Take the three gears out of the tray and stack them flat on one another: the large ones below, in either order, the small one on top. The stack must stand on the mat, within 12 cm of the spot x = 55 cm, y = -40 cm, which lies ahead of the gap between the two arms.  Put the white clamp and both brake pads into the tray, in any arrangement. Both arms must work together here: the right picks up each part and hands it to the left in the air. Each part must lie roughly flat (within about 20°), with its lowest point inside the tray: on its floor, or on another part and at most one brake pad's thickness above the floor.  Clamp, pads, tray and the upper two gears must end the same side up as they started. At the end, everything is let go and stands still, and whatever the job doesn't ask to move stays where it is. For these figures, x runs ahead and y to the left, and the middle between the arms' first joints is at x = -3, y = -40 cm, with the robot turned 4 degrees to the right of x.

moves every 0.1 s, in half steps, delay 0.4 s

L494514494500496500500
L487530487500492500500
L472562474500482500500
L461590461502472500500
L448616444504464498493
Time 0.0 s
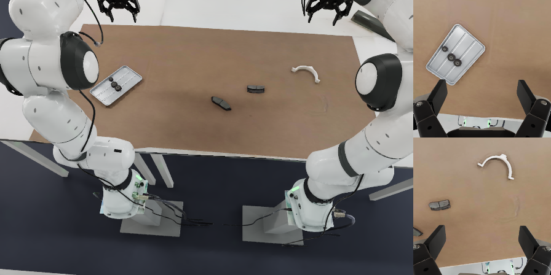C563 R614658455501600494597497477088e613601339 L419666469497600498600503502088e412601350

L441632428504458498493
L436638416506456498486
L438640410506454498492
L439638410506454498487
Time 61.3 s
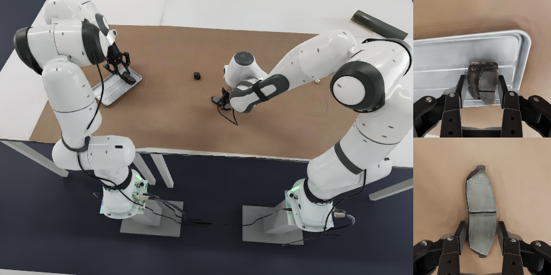C563 R524741419487599511566500575039e598606348 L399739464526592472572501569048e406616381

L502506504
L502506502
L502506502
L502506502
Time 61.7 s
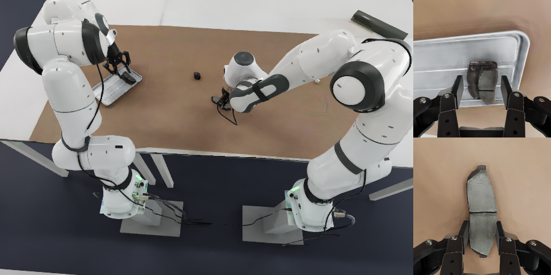C563 R524741419487599511566500575036e598606348 L399739464526593472572501569052e406616381

R504494500 L502490502
R504488500 L502474502
R504480500 L512442499502496500500
R504470500 L524412492500494500500
R504458500 L568412473500480500500
R504446500 L613424456500468500500
R506432498 L650446439500460500500
R506424496498496498490 L669464422498458502500
R502424500500488498490 L669474418500456502500
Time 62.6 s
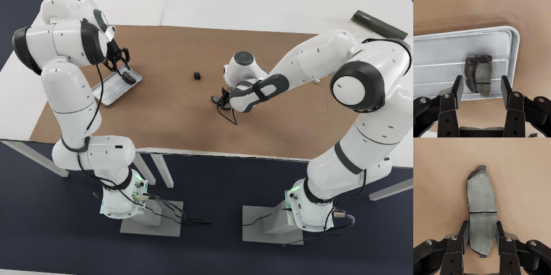C563 R524740420487599511566500575036e598606348 L400733465526593473572500570052e406615379

R500430506500478500490 L664478416500454502500
R495444514498470500490 L659476417502454502500
R491456519496464500490 L655476417502452502500
R488468523496462500490 L653474419502452504500
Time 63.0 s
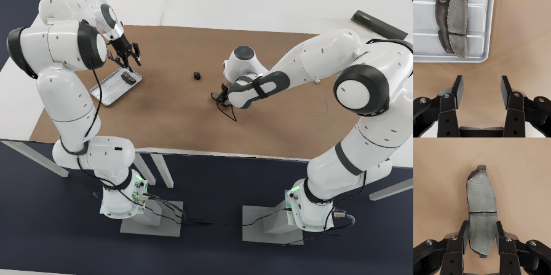C563 R523734421487599511566500576036e598604345 L420725462531592477559501580052e410609370

R482474525496460502490 L651474419502452504500
R476482526494460502490 L649476419502454502505
R472488526492458505490 L647476421502454502505
R470490528492458505490 L645478424502454502506
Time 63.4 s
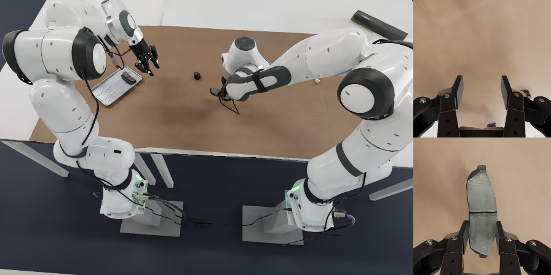C563 R523727424487599511554498584036e599603342 L445722454535592483542501591052e414604359

R468490530492458505490 L643478426502452502500
R470488528492460505490 L638482432502456502500
R470488526492462505490 L628486439502462500500
R473488522492466505490 L607494454502472500500
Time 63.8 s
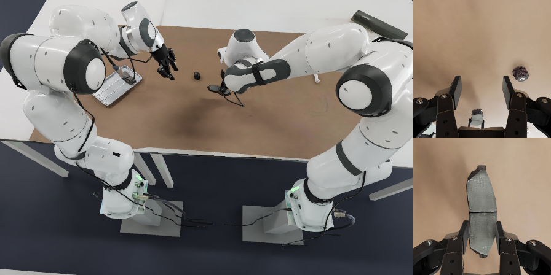C563 R521725429486599509536496593036e599604345 L469718446537592491522501598056e417601350

R475488518494470504490 L590502470500480500500
R479488512494474504490 L565508481500486500500
R482490507494478502490 L550514492500490502500
R486490503494484502490 L532514500500494502500
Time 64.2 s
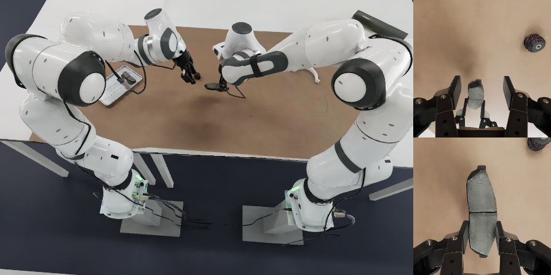C563 R519724434485599505518497598036e599607350 L492716438538593498504501600057e420601346

R490490501496490502490 L520512503
R492490499496494502490 L510508503
R494492496496494502490 L506506502502494502500
R494492494496494502490 L504504500502494502500
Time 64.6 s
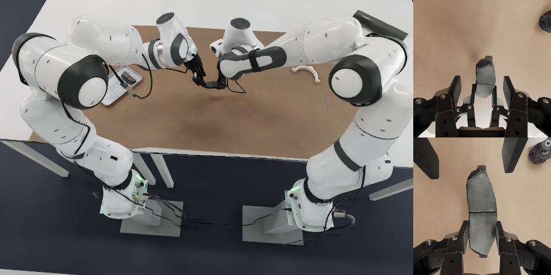C563 R517724436484599503508498600036e599608354 L502715435538592500499501600057e421601346

R494492494496494502490 L504504498502494502500
R494492494496494502490 L504504498
R496492496496494502490 L504504498
R496492496496494502490 L504504496
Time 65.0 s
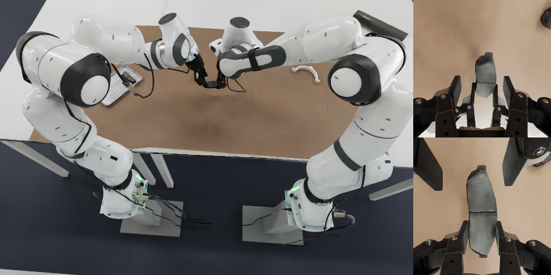C563 R516724437484599503506498600036e599609354 L503716435539592499499501600057e422601347

R496492496496496502490 L504504496
R494492494496496502490 L504504496
R494492494496496502490 L504504496
R494492494496496502490 L504504496
R494492494496496502490 L504506496
R496492496496496502490 L502506496
R496494498 L498508496
R496498498 L494506496
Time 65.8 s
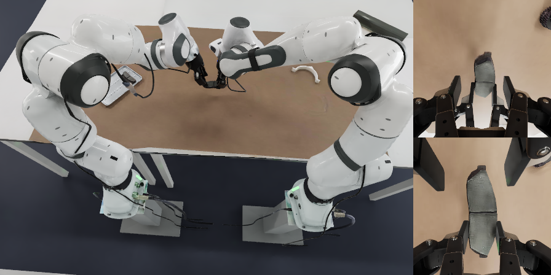C563 R516724436484599503506498600036e599609354 L503716436539592500498501600057e422601347

R496500498 L494506496
R496500496 L494506496
R496500496 L494506496
R496498496 L494506496
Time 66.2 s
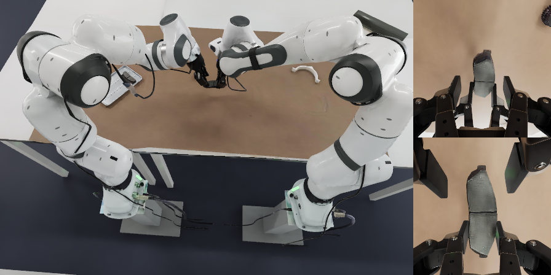C563 R516723436484599502505499600036e599609354 L504716435539592501496501600057e423601347

R498498496 L494506496
R498498496 L494504496
R498500496 L496502496
R498500496 L496500498
R498500496
R498500496
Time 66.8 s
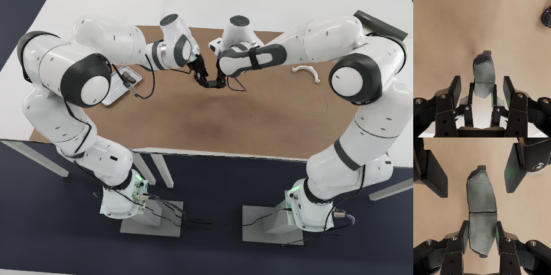C563 R516723436484599502504499600036e600609355 L504716435538592501496501600057e423601347

R498498496
R498498496
R496498496 L506502500
R496498498 L516504501500502502500
R496498498 L524506500
R498498498 L528506504
R498500498 L525504506
R498500496 L519502511
R496500496 L515510511
